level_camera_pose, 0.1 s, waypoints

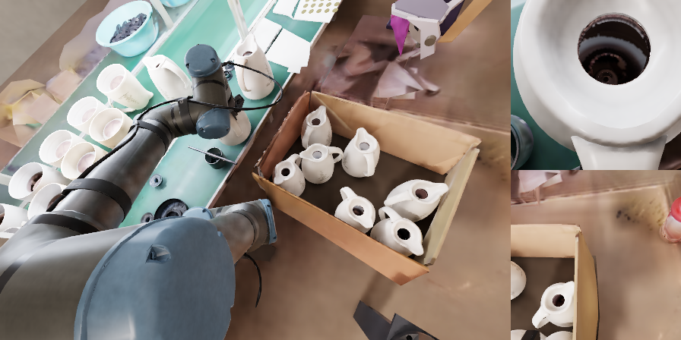R 459 330 68, 24 87 43, 84 3 -54, 88. L -248 605 474, -16 96 23, 82 0 57, 27. Camera 764, -23 89 40, 97 25 0
R615582267524587543584503446088 L438651369484596523582500557027

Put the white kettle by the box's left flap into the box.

L438646369484596523582500557000
